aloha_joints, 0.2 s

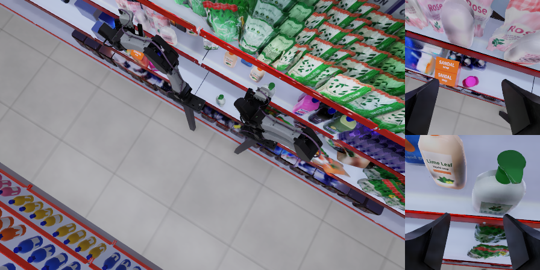R joints 78 44 10 -16 71 48, 180 -121 404, 97 -1 -26, 0 -100 3, 73. L joints 86 99 74 -35 57 55, 157 605 476, 86 20 -48, 23 -97 2, 86. Camera -335 -48 1588, 15 8 -99, 46 -89 0
[1.496, 1.736, 1.290, -0.614, 0.991, 0.965, 0.99, 1.353, 0.773, 0.169, -0.286, 1.235, 0.829, 0.84]

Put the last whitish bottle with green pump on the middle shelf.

[1.496, 1.736, 1.290, -0.614, 0.991, 0.965, 1.00, 1.439, 1.144, 0.203, -0.236, 1.269, 1.191, 0.82]
